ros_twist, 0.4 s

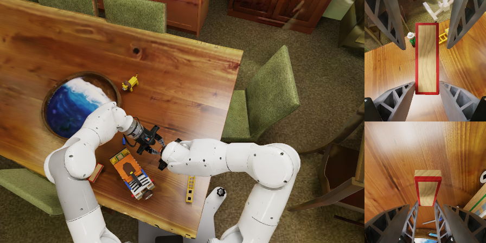R 395 22 189, 34 18 -92, -79 59 -17, 45. L 428 54 146, -27 -59 -76, -79 59 -18, 31. Camera 55 -39 1285, 41 -1 -91, -4 -100 -1

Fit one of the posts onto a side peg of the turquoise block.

right_twist: {linear: {x: 0.007, y: 0.006, z: -0.012}, angular: {x: 0.02, y: -0.03, z: -0.02}}
right_gripper: {position: 0.045}
left_twist: {linear: {x: 0.001, y: -0.001, z: 0.001}, angular: {x: 0.00, y: 0.00, z: 0.00}}
left_gripper: {position: 0.019}
